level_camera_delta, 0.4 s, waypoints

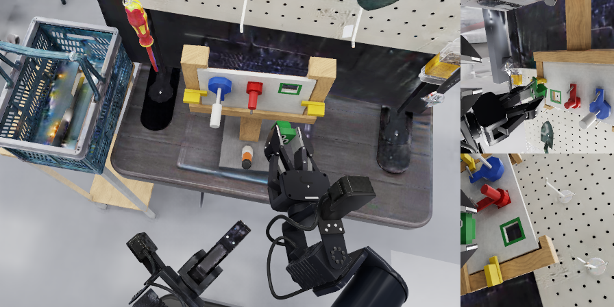R 91 584 234, -14 13 98, 93 37 9, 33. L 17 673 92, 70 -22 68, -12 -97 -19, 28. Camera 857, 0 94 33, 100 0 0

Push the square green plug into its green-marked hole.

R500479522510514475488 L500500500500500500501
